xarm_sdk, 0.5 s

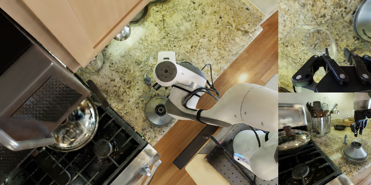R 477 75 90, 0 -15 -99, 0 99 -15, 44. Camera 403 317 1343, 9 -9 -99, -69 -72 0
arm.set_servo_cartesian([476.9, 74.5, 90.3, -171.5, 0.1, 179.8])
arm.set_gripper_position(432)

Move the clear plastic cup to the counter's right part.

arm.set_servo_cartesian([477.0, 74.5, 90.1, -171.5, 0.1, 179.9])
arm.set_gripper_position(11)
